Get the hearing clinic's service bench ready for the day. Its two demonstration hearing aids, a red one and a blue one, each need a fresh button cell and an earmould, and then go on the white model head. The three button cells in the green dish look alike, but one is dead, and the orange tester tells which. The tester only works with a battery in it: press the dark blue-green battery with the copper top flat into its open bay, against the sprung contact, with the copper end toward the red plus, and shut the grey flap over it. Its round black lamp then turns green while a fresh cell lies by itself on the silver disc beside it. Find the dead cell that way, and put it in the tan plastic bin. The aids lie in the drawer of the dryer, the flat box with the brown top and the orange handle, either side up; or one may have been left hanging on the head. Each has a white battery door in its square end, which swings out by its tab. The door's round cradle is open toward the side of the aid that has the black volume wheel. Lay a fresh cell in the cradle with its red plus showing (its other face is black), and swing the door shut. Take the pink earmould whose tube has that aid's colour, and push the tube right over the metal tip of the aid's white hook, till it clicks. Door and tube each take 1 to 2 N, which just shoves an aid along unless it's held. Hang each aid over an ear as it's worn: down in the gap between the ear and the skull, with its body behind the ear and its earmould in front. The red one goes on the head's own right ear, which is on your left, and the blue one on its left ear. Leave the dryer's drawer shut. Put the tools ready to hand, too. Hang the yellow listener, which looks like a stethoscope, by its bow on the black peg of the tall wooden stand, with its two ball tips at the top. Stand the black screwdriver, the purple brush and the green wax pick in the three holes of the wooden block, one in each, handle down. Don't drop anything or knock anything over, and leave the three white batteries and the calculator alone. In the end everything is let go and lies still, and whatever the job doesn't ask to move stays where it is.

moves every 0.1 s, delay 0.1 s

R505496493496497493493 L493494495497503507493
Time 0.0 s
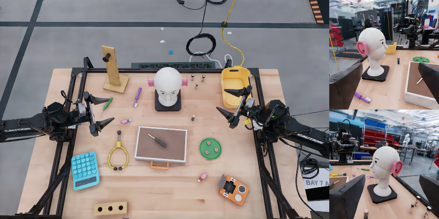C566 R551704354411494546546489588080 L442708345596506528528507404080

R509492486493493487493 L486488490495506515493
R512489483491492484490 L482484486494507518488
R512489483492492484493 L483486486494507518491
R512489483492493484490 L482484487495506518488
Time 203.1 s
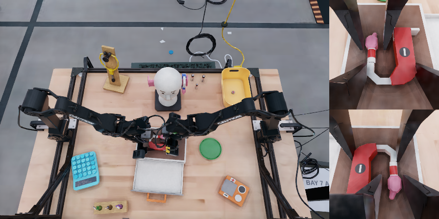C566 R491745325436576508510498599031 L485744320563577494492498400064

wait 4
R508491499
R517482499
R526479498
R530480497
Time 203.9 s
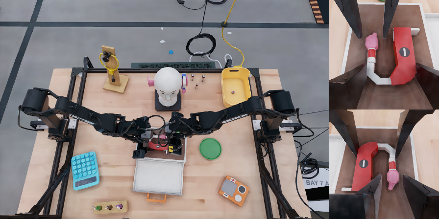C566 R496740324436576508510498600031 L485744320563577494492498400064

R520489498
R519491494499500498500 L497490501
R526490489 L495481501
R522492490499500498500 L496484501
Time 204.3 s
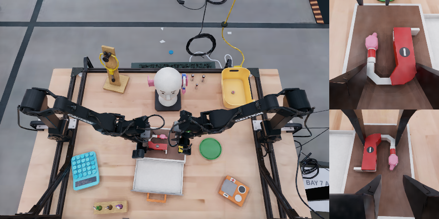C566 R506735322437577507509499600031 L483741320563578494492498400064

R503495483499500496494 L498482504499498500490
R489495473498500494494 L498476507497497500490
R487495470497500494500 L499474508497496500490
R487499470498500494494 L499472511496495500490
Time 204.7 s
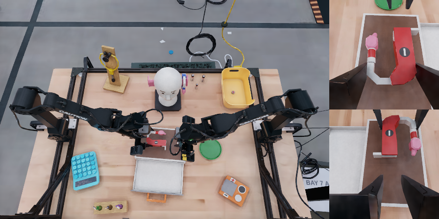C566 R505733313442581505509501600026 L483733323563577494496496400064

R486501469498501494494 L500468514495494500490
R486501467498500495500 L500467516495494500490
R487503468499500495494 L500468515494494500490
R486504467500500496495 L499467517493493499490
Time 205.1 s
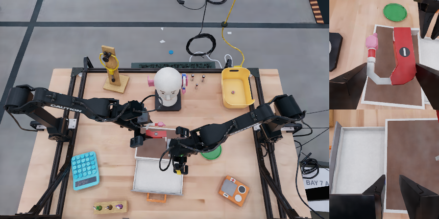C566 R499734300449586503509502600018 L483721328563577494504489401064

R487504468500501496500 L499469517494493499490
R487505468500501496494 L500469517494493499490
R487506468500500496494 L500470517493493500490
R487507466500500496500 L499469519493492500490
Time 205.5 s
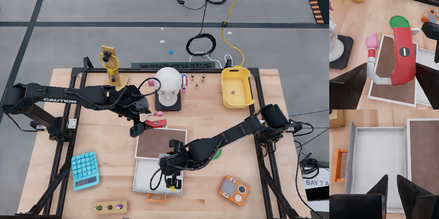C566 R494736287454589504510501600010 L483708335564576494514480403064

R492503480 L500481511496495500490
R492504479500501498500 L500482512495495499490
R490507473500500497500 L500478517493493499490
R489507468501500497500 L500473521493492499490
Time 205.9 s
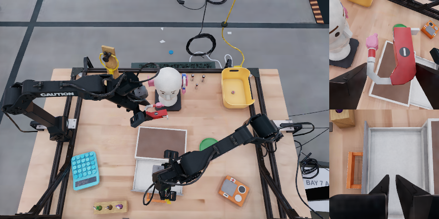C566 R490739277458590504510500599010 L483699342566575494523472407064

R489508468501500497489 L500474520493491499490
R488509468501501497490 L499476522492491498490
R490509468 L499478522492491498490
R494505482 L500488513478478500490
